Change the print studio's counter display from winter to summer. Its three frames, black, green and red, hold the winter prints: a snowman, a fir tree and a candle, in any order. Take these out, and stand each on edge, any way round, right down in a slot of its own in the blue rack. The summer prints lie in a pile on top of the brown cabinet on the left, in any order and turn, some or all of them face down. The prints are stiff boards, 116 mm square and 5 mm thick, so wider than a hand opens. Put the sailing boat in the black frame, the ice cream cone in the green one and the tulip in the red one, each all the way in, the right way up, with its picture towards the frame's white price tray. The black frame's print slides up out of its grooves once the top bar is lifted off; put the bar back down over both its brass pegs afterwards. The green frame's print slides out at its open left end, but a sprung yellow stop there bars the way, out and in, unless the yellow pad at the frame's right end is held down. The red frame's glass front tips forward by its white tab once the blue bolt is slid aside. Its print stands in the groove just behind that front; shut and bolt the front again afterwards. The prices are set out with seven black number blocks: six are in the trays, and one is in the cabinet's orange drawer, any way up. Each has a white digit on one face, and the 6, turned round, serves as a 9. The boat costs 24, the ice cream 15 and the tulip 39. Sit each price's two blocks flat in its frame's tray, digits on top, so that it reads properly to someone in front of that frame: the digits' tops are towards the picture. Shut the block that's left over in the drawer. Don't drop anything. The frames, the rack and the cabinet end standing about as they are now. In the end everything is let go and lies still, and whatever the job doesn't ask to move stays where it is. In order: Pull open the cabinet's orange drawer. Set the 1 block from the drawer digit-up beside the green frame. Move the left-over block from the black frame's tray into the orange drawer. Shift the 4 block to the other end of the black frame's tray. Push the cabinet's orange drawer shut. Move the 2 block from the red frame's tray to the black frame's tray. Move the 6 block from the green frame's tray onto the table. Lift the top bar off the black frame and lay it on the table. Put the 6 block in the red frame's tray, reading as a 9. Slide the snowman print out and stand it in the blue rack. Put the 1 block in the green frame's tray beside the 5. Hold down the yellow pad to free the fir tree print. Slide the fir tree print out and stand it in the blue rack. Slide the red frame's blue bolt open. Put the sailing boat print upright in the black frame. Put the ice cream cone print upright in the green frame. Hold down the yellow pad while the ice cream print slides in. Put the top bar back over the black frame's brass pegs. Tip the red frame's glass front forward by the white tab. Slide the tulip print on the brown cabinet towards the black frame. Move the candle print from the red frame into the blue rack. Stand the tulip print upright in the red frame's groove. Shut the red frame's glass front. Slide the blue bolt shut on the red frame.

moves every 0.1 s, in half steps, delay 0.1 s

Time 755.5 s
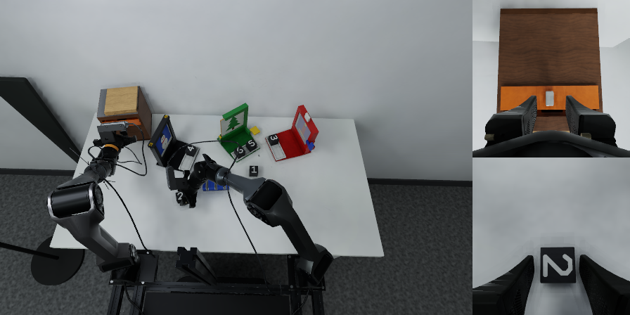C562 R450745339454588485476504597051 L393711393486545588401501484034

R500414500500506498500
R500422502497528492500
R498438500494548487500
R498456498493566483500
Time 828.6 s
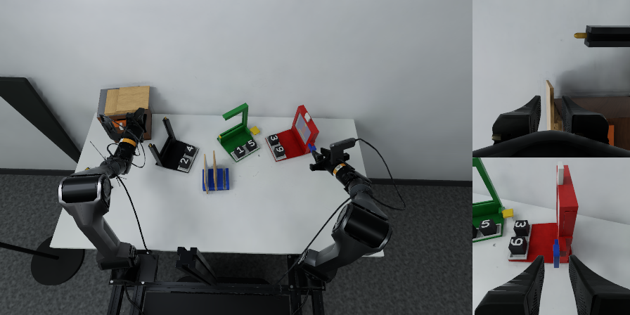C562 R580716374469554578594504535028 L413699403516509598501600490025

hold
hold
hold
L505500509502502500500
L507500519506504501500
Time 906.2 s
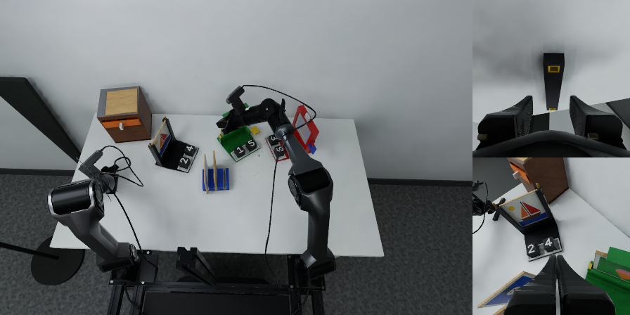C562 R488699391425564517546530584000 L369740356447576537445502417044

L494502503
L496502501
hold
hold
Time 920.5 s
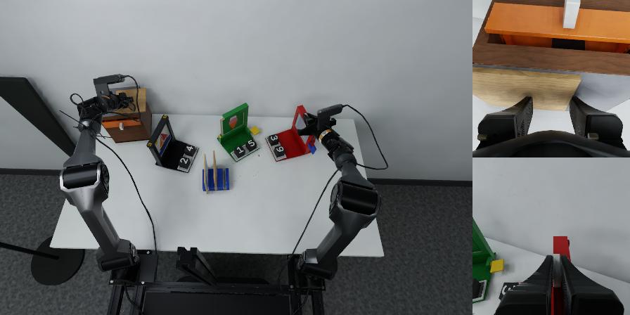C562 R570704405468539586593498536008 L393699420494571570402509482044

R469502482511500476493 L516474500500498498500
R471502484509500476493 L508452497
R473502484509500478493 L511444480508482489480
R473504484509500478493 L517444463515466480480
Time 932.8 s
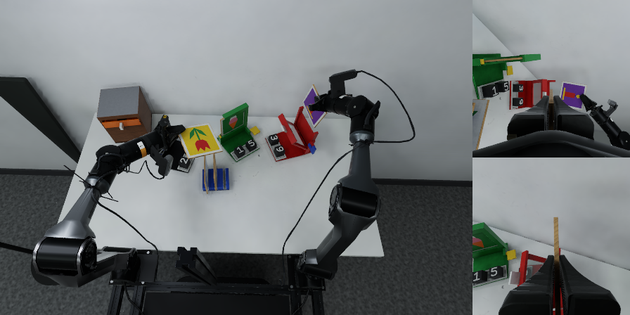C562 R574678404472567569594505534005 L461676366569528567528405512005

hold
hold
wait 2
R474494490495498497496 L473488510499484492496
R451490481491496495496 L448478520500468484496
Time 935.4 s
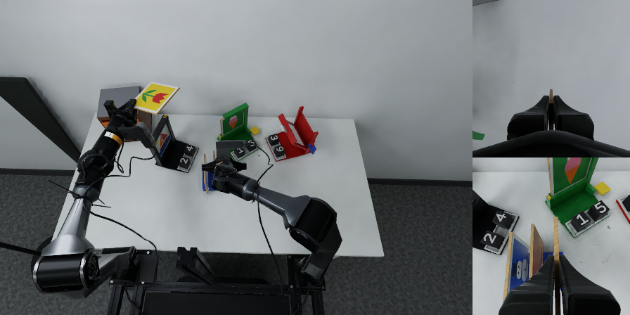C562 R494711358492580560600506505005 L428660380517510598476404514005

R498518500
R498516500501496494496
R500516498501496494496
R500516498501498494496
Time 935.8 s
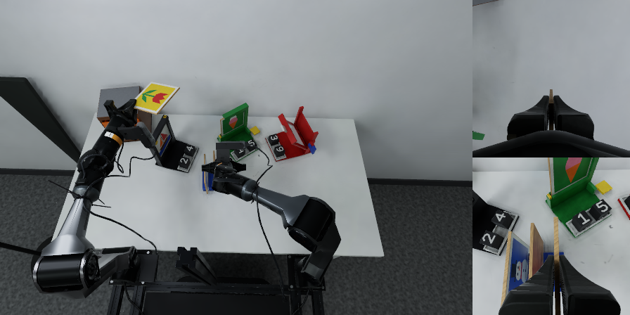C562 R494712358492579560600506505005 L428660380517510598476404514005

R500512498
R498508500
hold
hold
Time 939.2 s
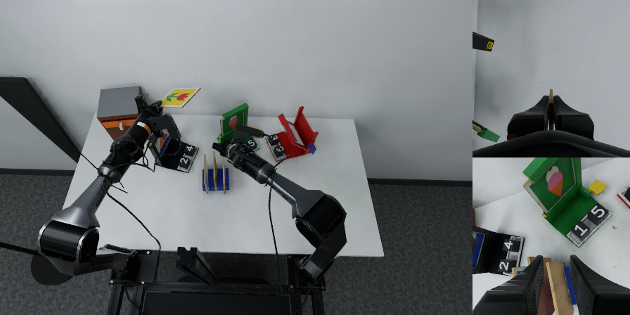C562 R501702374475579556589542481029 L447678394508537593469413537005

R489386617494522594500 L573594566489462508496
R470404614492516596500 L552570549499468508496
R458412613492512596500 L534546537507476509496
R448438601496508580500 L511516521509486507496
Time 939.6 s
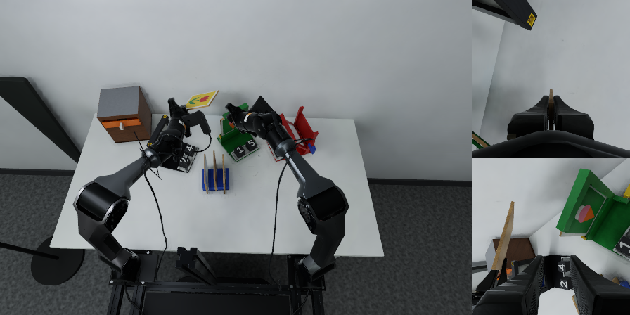C562 R499690391449564557558575468029 L459693402495543590466415539005

R443458589497506563500 L498496510507490503496
R449480566502504538500 L493488505507494503496
R455492549503502520500 L490486501505496503496
R472488528505500509500 L492492501
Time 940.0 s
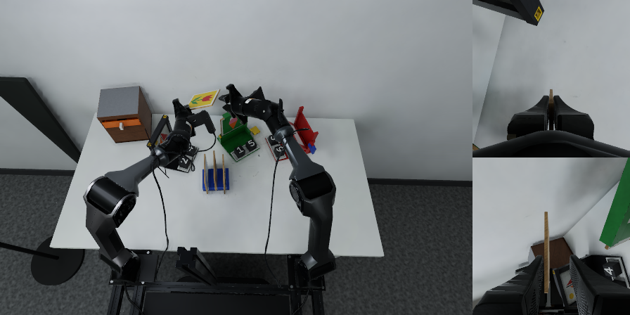C562 R491688405434549558531587462029 L460695404491541591465413536005

R484480513505500505500 L492492501
R490476503507500505500 L494492501
R494476503507500503500 L496494501
R494476503507500503500 L498494500
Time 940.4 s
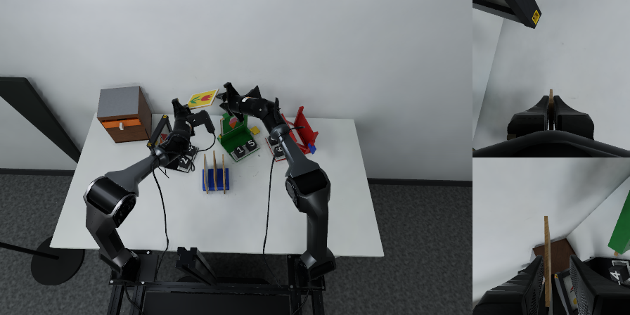C562 R489689407434547558530588462029 L459694404489540591466413535005

R494478501505498503500
R496480501
R498486500
R498494498
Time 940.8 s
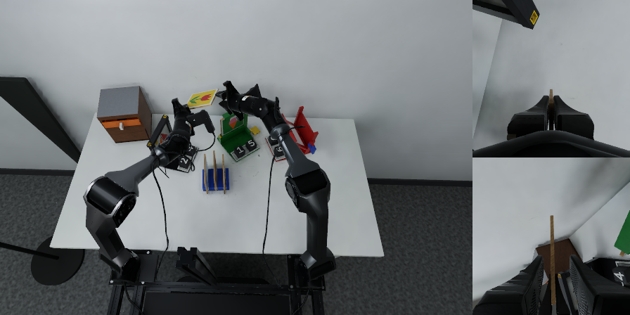C562 R488687408433546559529589464029 L459694404489540591466413535005

hold
hold
hold
R491504507
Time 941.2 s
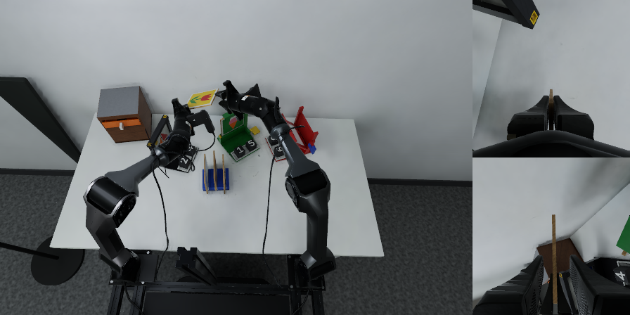C562 R488687408433545559529589464029 L459694404489540591466413535005

R480510517
R473520522
R469530523
R473532520
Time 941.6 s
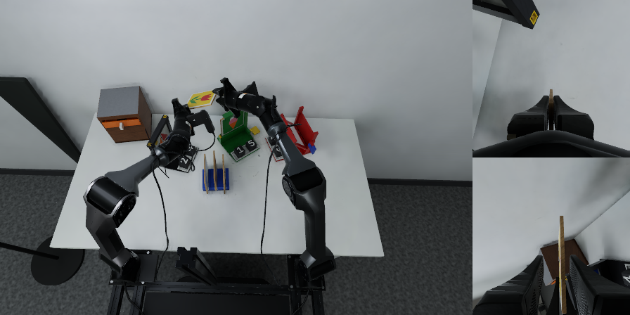C562 R485686411432543559527590466029 L459694404489540591466413535005

R477528520
R485520510
R495516505
R498512500
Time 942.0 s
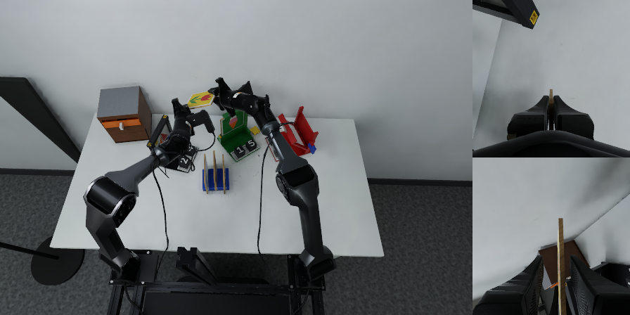C562 R481689413432544559527590465029 L459694404489540591466413535005

R500510500
R500510500
R500510498
R500510498
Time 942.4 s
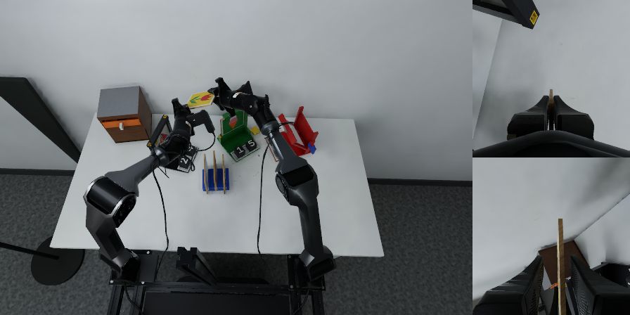C562 R481690414432544559528589465029 L459694404489540591466413535005

R500506498
R500504500500500498471
R500504500500500498471
R500504500500500500485
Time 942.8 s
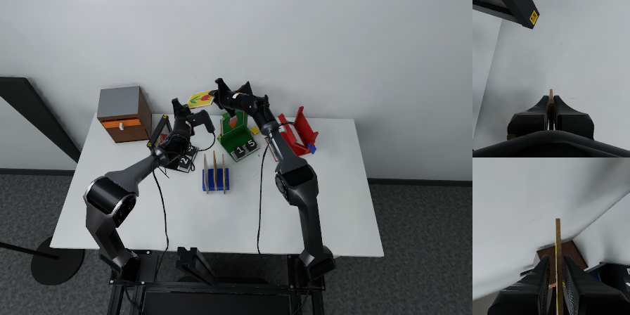C562 R481690413433545558529589464010 L459694404489540591466413534005

hold
hold
hold
hold
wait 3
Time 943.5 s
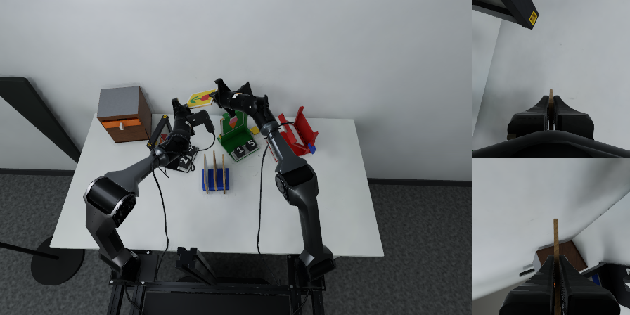C562 R481691413432545558529589464005 L459694404489540591466413534005

L502502500500500500522
L502502500500500500522
L503494477500500500515
R500492502 L504486457
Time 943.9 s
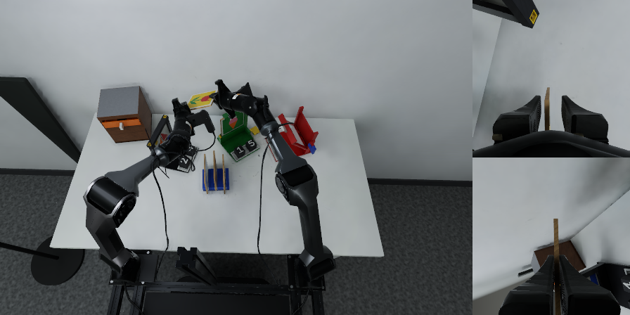C562 R481692413433546558529589464005 L460693404490540591466412534026

R500492502 L500484447
R500492502 L498490448
R514490502510496488496 L493502467
R529490502519490475496 L491510481
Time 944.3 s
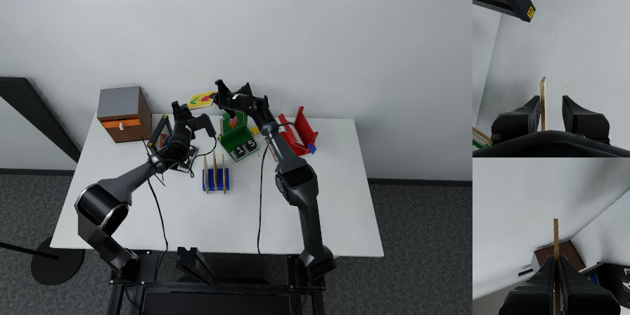C562 R481692413433546558530589465005 L462688396491538592466412533026

R566478498528484459496 L491516491
R600466493535478448496 L491518495
R632448490530484457496 L491518495
R648440490522490470496 L493518495
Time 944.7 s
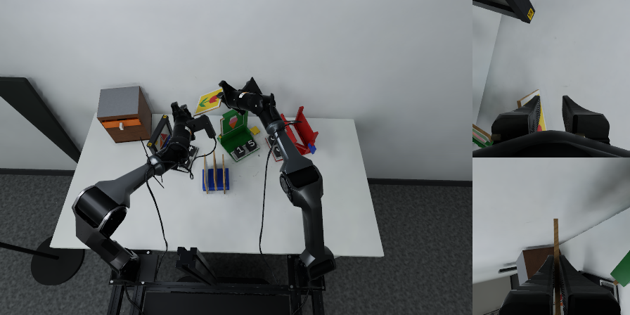C562 R494688414438551559553583484005 L461688396490538592466412533026

R652442485520492475496 L493514497
R649446480520490473496 L496510499
R646452474525484464496 L498506500
R645456472530482455496
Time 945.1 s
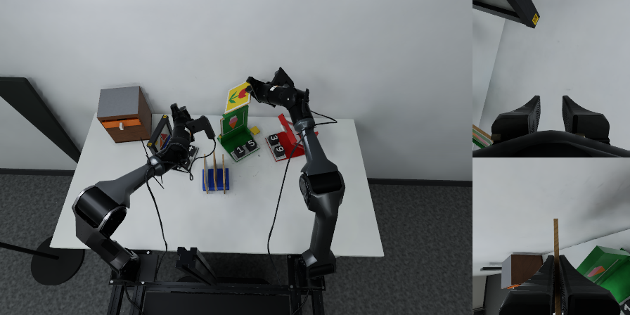C562 R517680413443553563565576495005 L461690395489539591466412534026

R647460470532480447496
R647464470534478440496
R647468468531478435496
R649474468530478431496
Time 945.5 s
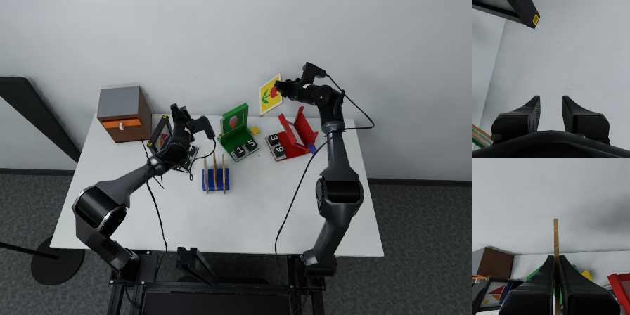C562 R546672410454556569585549518005 L461690395489539591466412534026

R645490468524480430496
R639504469518480429496
R599526473504484445496
R563542476494488460496
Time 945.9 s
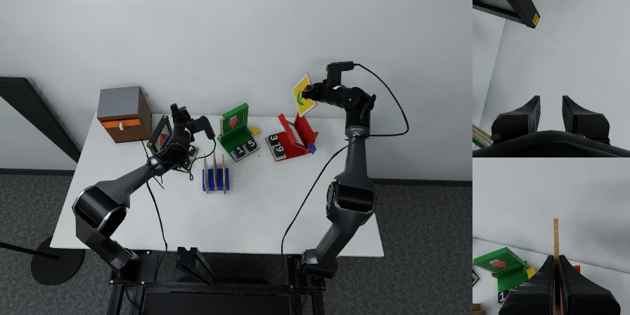C562 R570671407469562572594511531005 L461690395489539591466412534026

R530548481487492478496
R510546486484496488496
R501532490487498496496
R499524494492500499496
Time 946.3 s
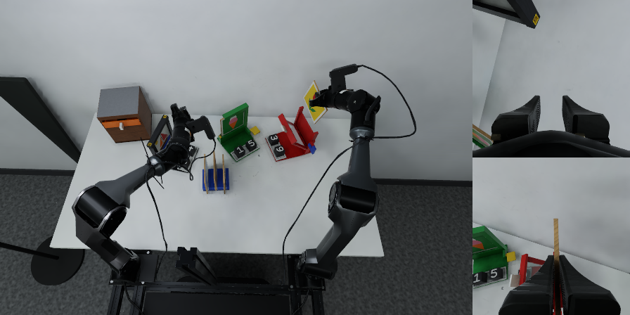C562 R574675405473568568594503534005 L461690395489539591466412534026

R497516494494500501496
R495512495
R497510496
R497510496
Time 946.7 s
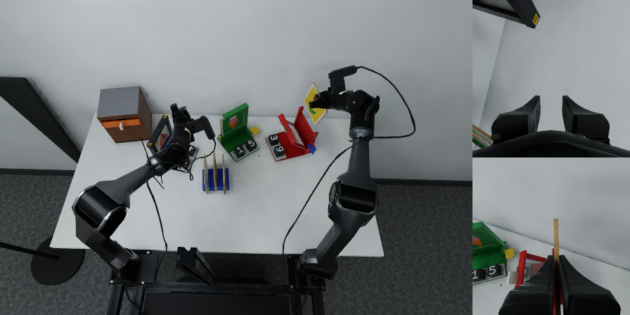C562 R574677405474569567594503534005 L461690395489539591466412534026

R497508496
R497506496
hold
hold
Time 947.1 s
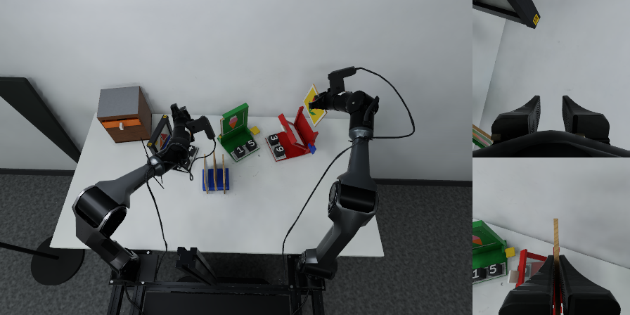C562 R574678405473570566594504534005 L461690395489539591466412534026

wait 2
R500508500498500498496
R500516500494500499496
R500524500491500497496
R500528500491500497496
R500528500491500497496
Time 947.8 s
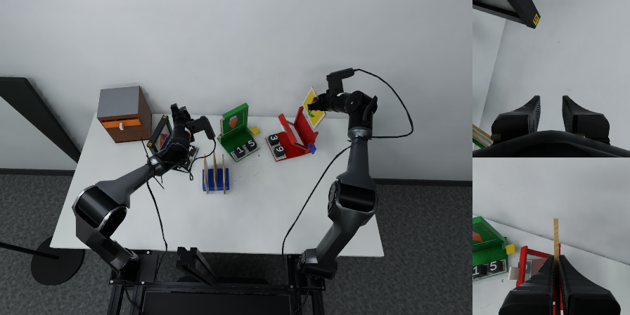C562 R573680404474572564594504534005 L461690395489539591466412534026

R500530500491500497496
R502532500491500497496
R502534500491500497496
R501532504491500497496
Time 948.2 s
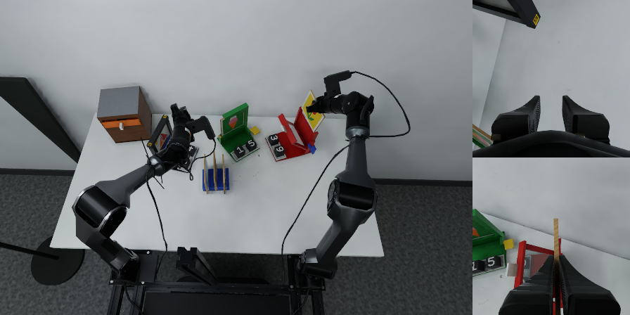C562 R573684404475575561594504534005 L461690395489539591466412534026

R499532508491500497496
R499534510490500498496
R499532510490500498496
R499528510491500495496
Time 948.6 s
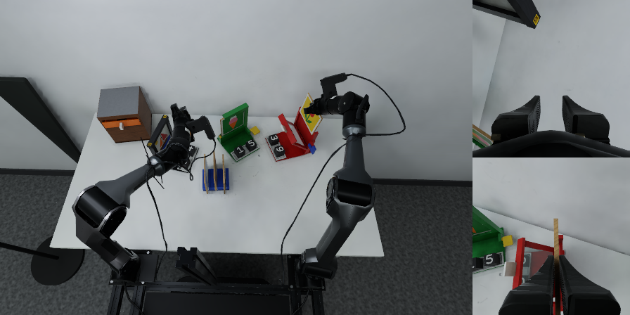C562 R572690405476579557594505534005 L461690395489539591466412534026

R499524510493500495496
R499522510493500497496
R499520510493500497496
R501512508
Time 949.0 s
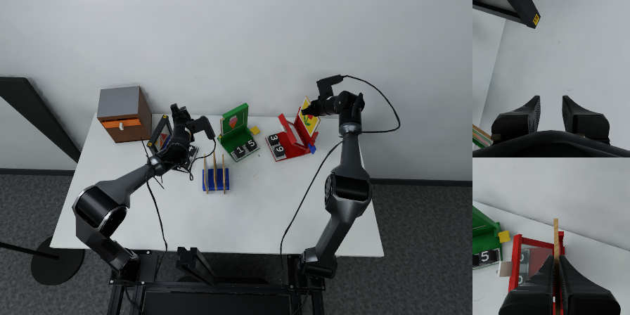C562 R572694406477582553594504534005 L461690395489539591466412534026

R501504506
R501496506
R503496504
R503496504
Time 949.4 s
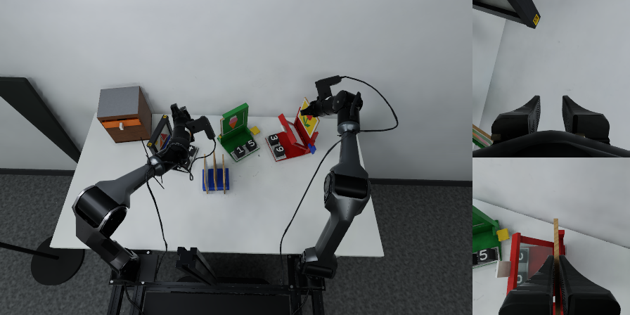C562 R572695407478582552594504534005 L461690395489539591466412534026

R501496504
R501496504
hold
hold
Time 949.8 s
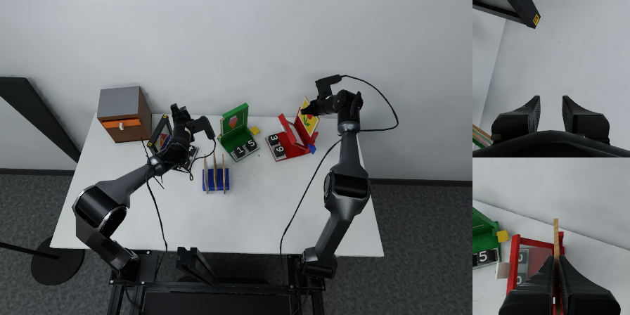C562 R572695407478582553594504534005 L461690395489539591466412534026

hold
R502520500
R502538502502500498496
R505554503
R507556505503500495496
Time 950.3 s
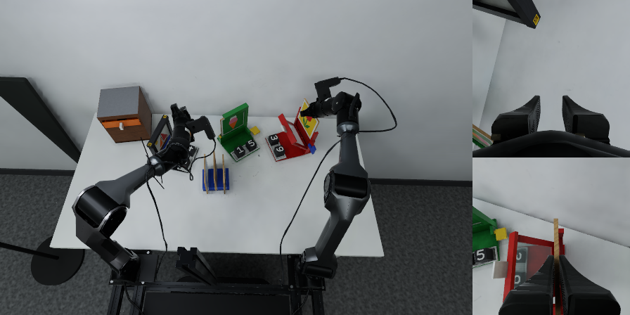C562 R573700407479583552594504533005 L461690395489539591466412534026

R505552505505500495496
R505552503505500495496
R503544504
R505534503504500499496
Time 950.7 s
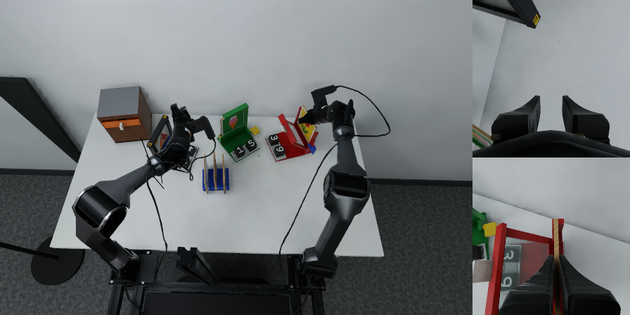C562 R573708407480583552594501533005 L461690395489539591466412534026

R505528503
R503528506502500502496
R505520503
R505512503
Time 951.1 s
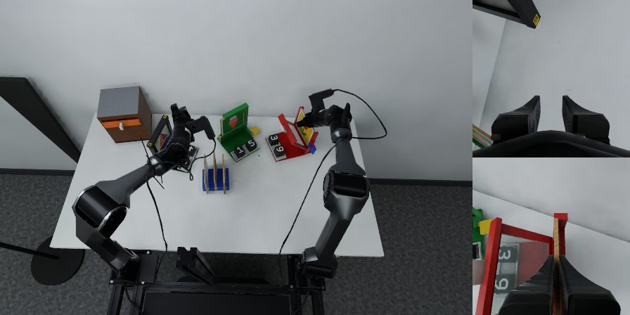C562 R572712407480583553594501534005 L461690395489539591466412534026

R504506501
R504506501
R504506501
R504504501
R504502501
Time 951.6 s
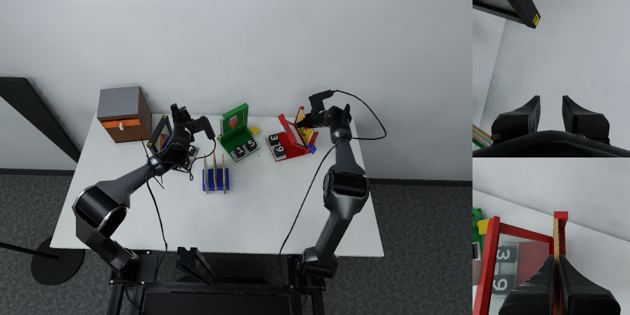C562 R573713407480582553594501534005 L461690395489539591466412534026

R504502501
hold
hold
hold
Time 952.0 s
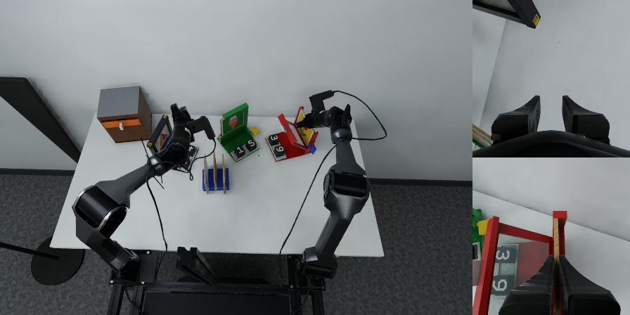C562 R573713407480582553594502534005 L461690395489539591466412534026

R502502502500500500516
R502500502500500500516
R502500500500500500511
R497502496
R495502497
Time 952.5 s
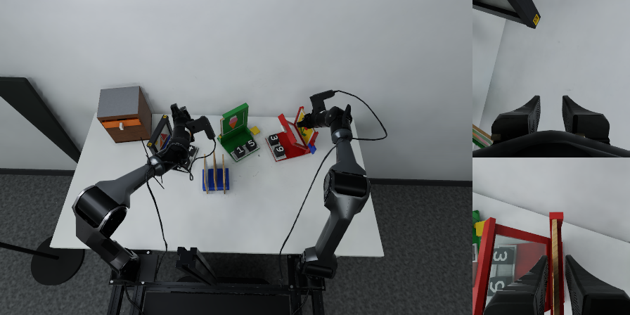C562 R574713408480582554594501533019 L461690395489539591466412534026

R495500497
R502482484
R504464471
R502448457502498498500
R499436452505498495500
R473444443522498485509
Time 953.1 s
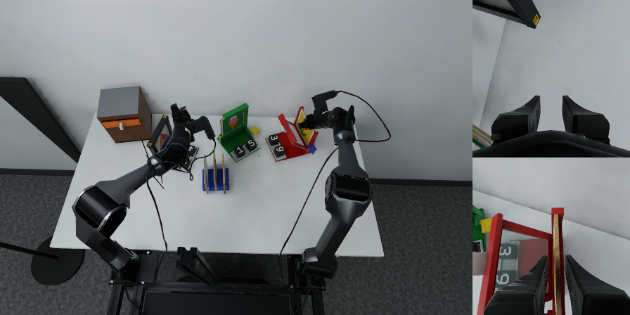C562 R574708403480581555594501533019 L461690395489539591466412534026

R450454437537496474509
R428468440556490465505
R419472445567486464500
R424488453573484459500
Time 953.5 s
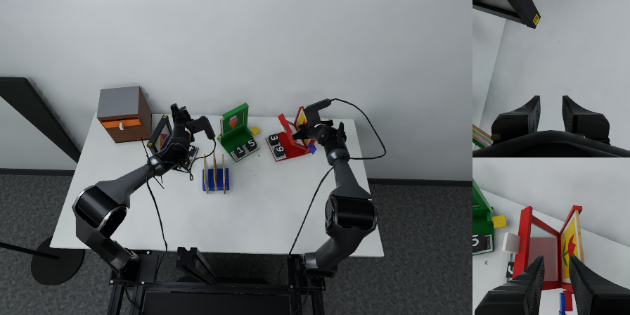C562 R563704391489569572591478535028 L461690395489539591466412534026

R431498458572482457500
R441506470565480458500
R449508481559478459500
R461506508544482469500
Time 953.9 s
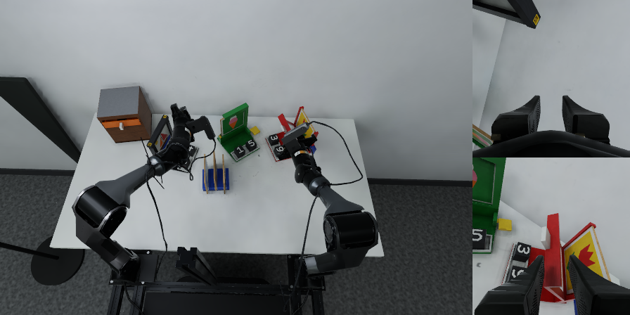C562 R554707385493546589581450531028 L461690395489539591466412534026

R470512527529486477500
R478510540516492487500
R482508545509494493500
R485496535508496497500
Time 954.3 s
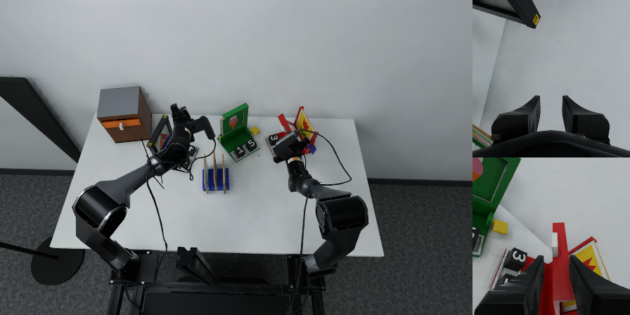C562 R551711389494533594572437528028 L461690395489539591466412534026

R489490520506496499500
R491488509504496499500
R491490507
R489490508
